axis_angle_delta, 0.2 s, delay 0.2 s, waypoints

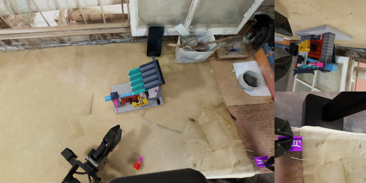R 104 -505 41, -5 49 -87, 100 6 -2, 3. L 282 78 81, 79 -61 -10, 17 5 98, 45. Camera 164 16 718, 40 -3 -91, -7 -100 0

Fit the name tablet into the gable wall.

right position: 5.5 6.6 5.0; rotation: -0.45 -0.29 0.85 13.5; gripper: 0.0
left rotation: -0.39 0.07 -0.92 0.3; gripper: 4.6
